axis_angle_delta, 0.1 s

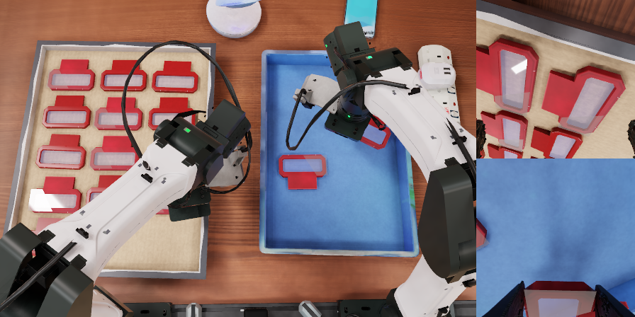R 361 -182 84, 14 -11 -98, 88 -44 17, 45. L 244 130 107, 15 26 -96, -97 -15 -19, 91. Camera 35 22 888, 30 0 -95, -1 -100 -1

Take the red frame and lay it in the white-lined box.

right position: 0.8 1.7 2.2; rotation: 0.32 -0.51 -0.80 16.8; gripper: 3.1
left position: 0.0 0.2 0.6; rotation: -0.33 -0.48 0.81 15.2; gripper: 9.1
